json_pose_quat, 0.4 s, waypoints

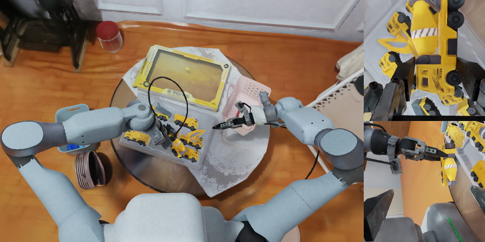R 406 -177 264, -14 93 -32, 27 -28 -92, 90. L 393 9 158, 0 -34 -94, -50 81 -29, 47. Camera 65 -37 1254, 36 0 -93, -2 -100 0
{"right": {"position": [0.406, -0.177, 0.264], "rotation": [0.581, -0.799, -0.153, -0.021], "gripper": 0.090}, "left": {"position": [0.393, 0.009, 0.158], "rotation": [0.047, 0.256, -0.951, 0.165], "gripper": 0.047}}

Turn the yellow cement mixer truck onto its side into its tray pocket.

{"right": {"position": [0.407, -0.181, 0.263], "rotation": [0.578, -0.802, -0.152, -0.022]}, "left": {"position": [0.412, 0.073, 0.087], "rotation": [0.110, 0.534, -0.833, 0.090], "gripper": 0.034}}
